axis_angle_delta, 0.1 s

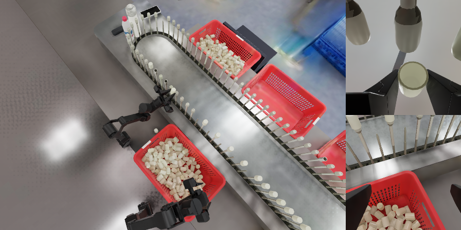R 355 -235 410, 78 0 -63, 0 -100 -1, 86. L 412 336 368, 87 8 49, -11 99 2, 23. Camera 241 -93 1342, 12 29 -95, 93 -36 1

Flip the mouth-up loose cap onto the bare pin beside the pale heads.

right position: 0.0 0.0 0.0
left position: 1.7 -0.1 0.0; rotation: -1.00 0.02 -0.01 0.5; gripper: 0.0
